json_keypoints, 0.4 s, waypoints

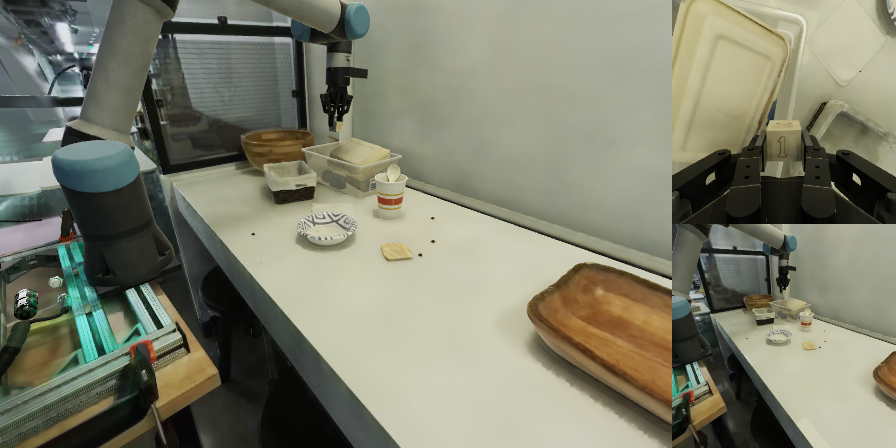R 661 134 231, -10 0 -99, -99 -13 10, 28. Camera -59 -671 395, 59 67 -44, 74 -67 -2
{"arm": {"points": [673.6, 134.9, 350.1, 684.6, 137.5, 228.3, 637.4, 131.4, 233.3]}}

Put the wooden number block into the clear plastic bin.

{"arm": {"points": [758.4, 301.2, 324.6, 752.1, 301.2, 204.4, 732.4, 302.2, 207.1]}}
